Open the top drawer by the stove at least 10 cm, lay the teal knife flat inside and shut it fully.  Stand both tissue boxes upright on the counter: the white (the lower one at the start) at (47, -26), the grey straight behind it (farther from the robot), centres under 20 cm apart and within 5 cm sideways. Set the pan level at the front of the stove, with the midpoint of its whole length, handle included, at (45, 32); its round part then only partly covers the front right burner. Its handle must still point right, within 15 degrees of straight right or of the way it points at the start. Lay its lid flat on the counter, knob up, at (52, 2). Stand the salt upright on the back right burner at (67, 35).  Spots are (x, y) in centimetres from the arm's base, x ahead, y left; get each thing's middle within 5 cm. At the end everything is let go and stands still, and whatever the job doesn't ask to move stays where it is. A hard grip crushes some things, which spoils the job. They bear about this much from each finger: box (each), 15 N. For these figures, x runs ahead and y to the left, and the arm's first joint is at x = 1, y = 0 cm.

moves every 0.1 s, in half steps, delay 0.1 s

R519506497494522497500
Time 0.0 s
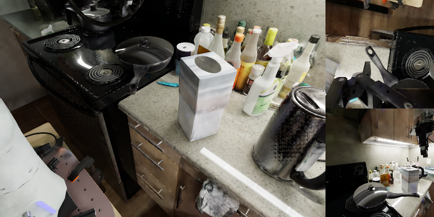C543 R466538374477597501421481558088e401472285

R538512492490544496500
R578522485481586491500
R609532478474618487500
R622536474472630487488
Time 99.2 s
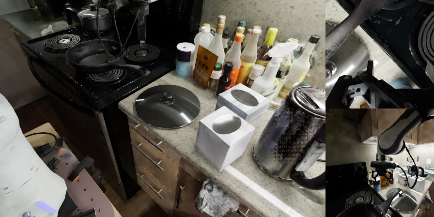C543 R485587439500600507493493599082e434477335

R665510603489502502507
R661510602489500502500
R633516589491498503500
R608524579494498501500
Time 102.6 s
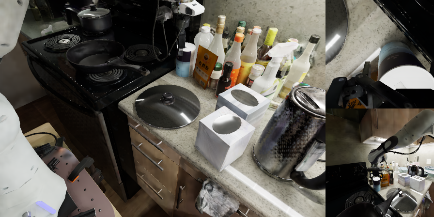C543 R517606455499600498496502600089e454505361

R546520516
R538518513
R529516511
R523516510
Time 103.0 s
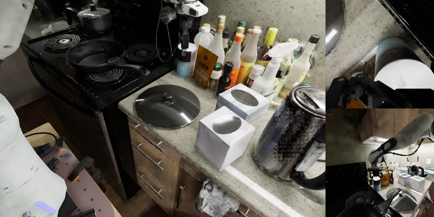C543 R521607456500600499496501600089e455507362

R519514507
R517514507
R515512507502500500472
R511508506500498500472
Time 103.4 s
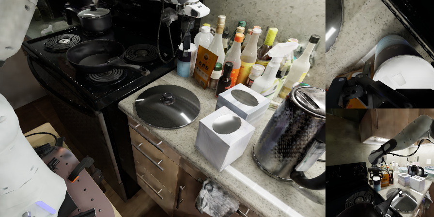C543 R523608457500600500496500600087e456508362

R505504505500498500474
R504504503500500500476
R502478502502500500476
R502452502502500500476
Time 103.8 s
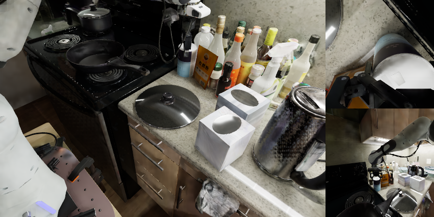C543 R524608457500600499496501600084e457510363

R502424502
R501398504
R497406506
R495422503
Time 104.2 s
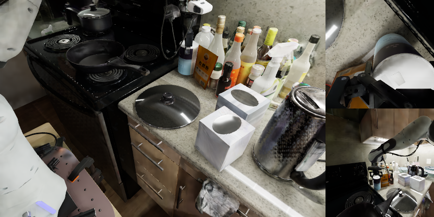C543 R525602457499600499496501600084e457510362

R492442501
R490458498
R490464498
R492464499
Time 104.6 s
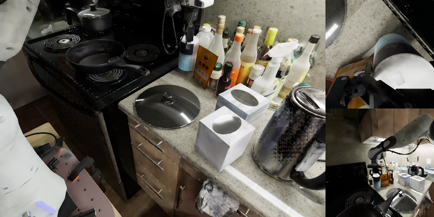C543 R525599458499600499496501600084e457509362

R492466499
R492472497
R493484495
R493496495
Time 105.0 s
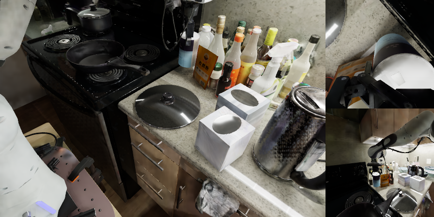C543 R524594458500600500496500600084e456507361

R495506493
R499510496
R502508498
R504504503
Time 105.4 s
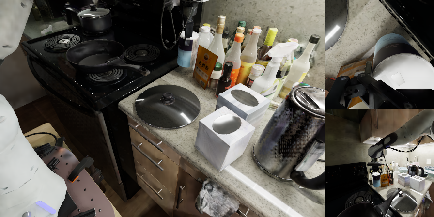C543 R523595457499600499496501600084e455506361

R503500505
R503498507
R503498507
R501498504
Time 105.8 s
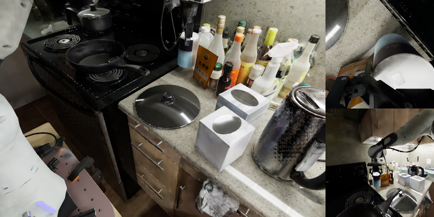C543 R524595457499600500496500600084e455506361

hold
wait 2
R482478497
R465456494
R419440496
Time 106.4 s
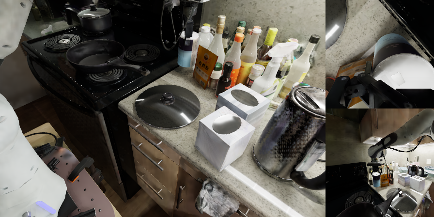C543 R523593458500600500495500600084e454504360

R379434498
R358452512
R354472524
R362498548
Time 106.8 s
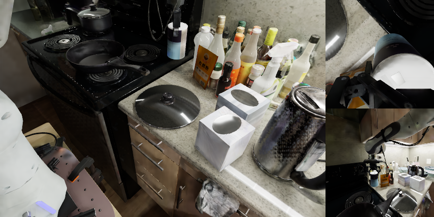C543 R505584461500600501494499600084e447498359

R371516567
R380522585
R384522598
R393514595
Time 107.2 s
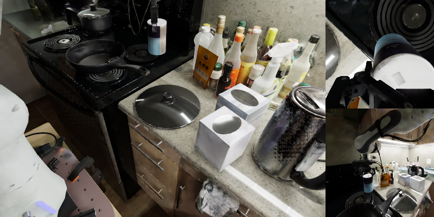C543 R483585471499600500494500600084e439496361

R402504589
R424508564
R446512544
R476526524
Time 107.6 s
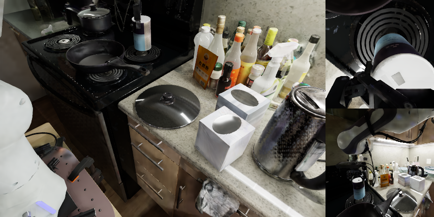C543 R468586481499600502494498600084e435500366

R498536514496504499490
R509542510
R510542510
R508534514
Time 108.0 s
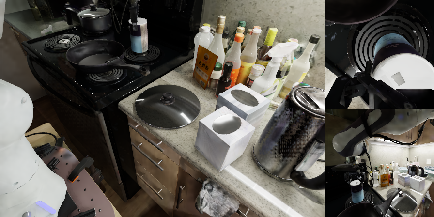C543 R467589481499600500494500600084e434501367

R506524513
R504516513
R504510513
R504510511500502498514
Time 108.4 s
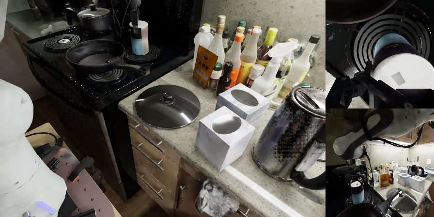C543 R467592481499600500495500600084e434502368

R504510511
R504510511e513516508
R503510509e513514506
R502518502
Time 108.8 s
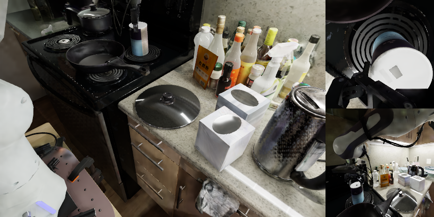C543 R467591483500600501496499600089e434502368

R502520500
R500518500
R500512502
R498506502
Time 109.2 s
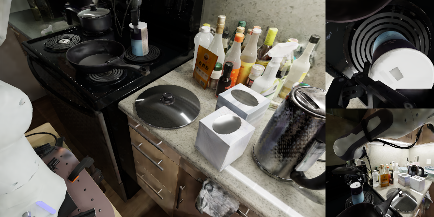C543 R468593482500600500496500600089e435503368

hold
hold
hold
hold
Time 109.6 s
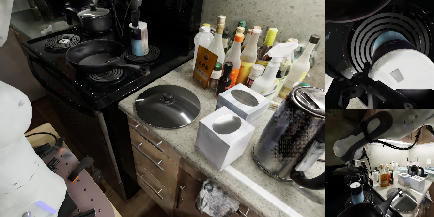C543 R467593483500600500495500600089e436504369

R480488499
R460480497
R450448498
R448416493
R464392488
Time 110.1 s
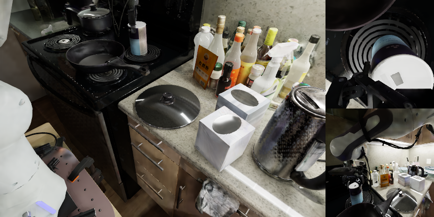C543 R463591484499600501495499600089e435503369

R481380483
R495390481
R500408478
R501444480
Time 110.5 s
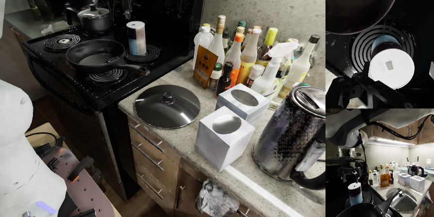C543 R459576485500600502495498600089e433500367

R499470480
R499488482
R499494482
R499496482
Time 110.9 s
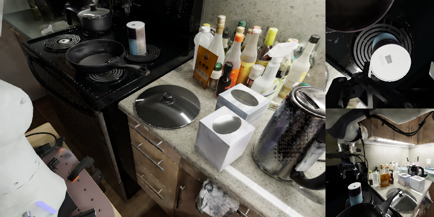C543 R460571485500600502496498600089e433499366

R499494484
R499494484
R499494484
R498494486
R500494488
R500494490
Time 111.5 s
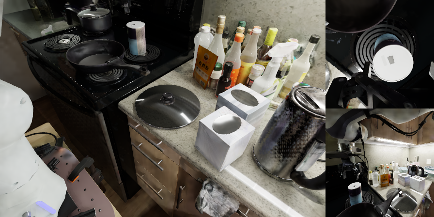C543 R459570483499600501496499600089e433499366

R501496492
R501500494
R501504496
R499506496
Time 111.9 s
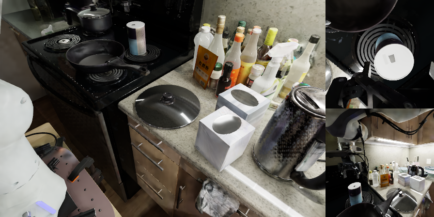C543 R460569483500600500496500600089e432499366

R499504496
hold
hold
hold
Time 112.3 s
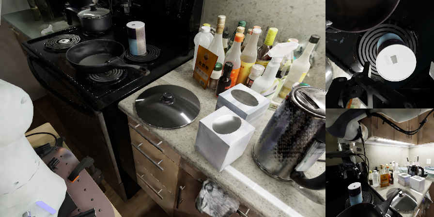C543 R459570482500600499496501600089e432498365

hold
R501502504
R501502504
R501502504
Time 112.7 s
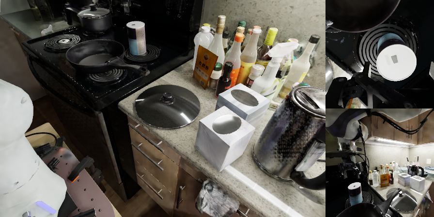C543 R459570482500600500496500600089e432498365

R501502504
hold
hold
hold
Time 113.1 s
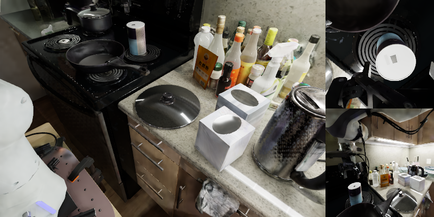C543 R459570482500600500496500600089e432498365

hold
hold
hold
hold
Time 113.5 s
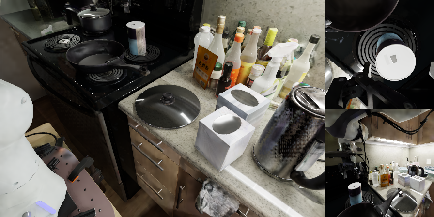C543 R460570482500600500496500600089e432498365

hold
hold
hold
hold
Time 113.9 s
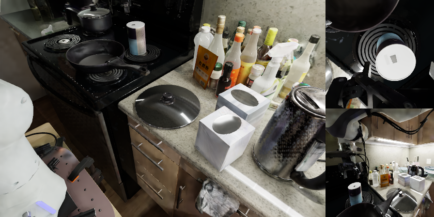C543 R460570482500600500496500600089e432498365

hold
hold
hold
hold
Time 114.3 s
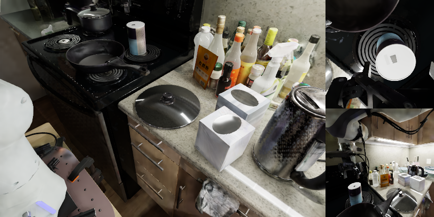C543 R460570482500600500496500600089e432498365

done
